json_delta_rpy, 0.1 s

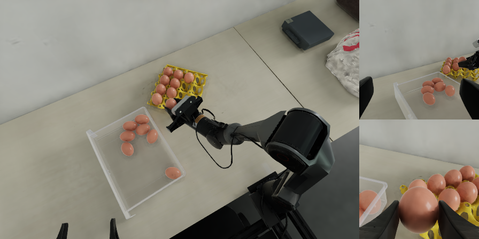R 421 -132 114, 88 29 -37, 32 -95 2, 42. L 167 205 247, 92 -39 -2, -39 -91 -11, 99. Camera 117 -13 755, 35 -17 -92, -46 -89 -1

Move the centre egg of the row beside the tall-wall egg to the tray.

{"right": {"position": {"x": 0.4, "y": -0.9, "z": -1.1}, "rotation": {"roll": -0.2, "pitch": 0.1, "yaw": -0.3}, "grip": 0.36}}
